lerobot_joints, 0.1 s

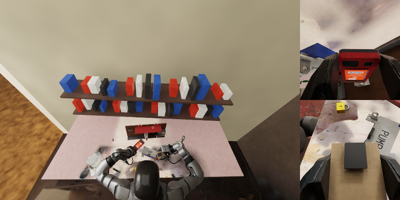R joints -51 -64 35 -7 37 18 77, 238 -79 100, -20 74 -64, 97 24 -2, 54. L joints -48 71 -25 -30 87 -74 -23, 284 133 53, 52 -25 -82, 64 75 17, 47. Camera -69 12 1021, 70 1 -72, 4 -100 3
{"right_j1.pos": -51.2, "right_j2.pos": -64.1, "right_j3.pos": 34.6, "right_j4.pos": -6.5, "right_j5.pos": 37.3, "right_j6.pos": 18.2, "right_j7.pos": 77.4, "right_grip.pos": 68, "left_j1.pos": -48.1, "left_j2.pos": 70.6, "left_j3.pos": -24.6, "left_j4.pos": -30.0, "left_j5.pos": 87.4, "left_j6.pos": -74.4, "left_j7.pos": -22.7, "left_grip.pos": 59}

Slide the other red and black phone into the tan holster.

{"right_j1.pos": -55.2, "right_j2.pos": -61.8, "right_j3.pos": 36.2, "right_j4.pos": -6.2, "right_j5.pos": 36.0, "right_j6.pos": 20.5, "right_j7.pos": 78.2, "right_grip.pos": 52, "left_j1.pos": -52.9, "left_j2.pos": 70.4, "left_j3.pos": -27.2, "left_j4.pos": -29.1, "left_j5.pos": 89.5, "left_j6.pos": -76.0, "left_j7.pos": -16.8, "left_grip.pos": 44}
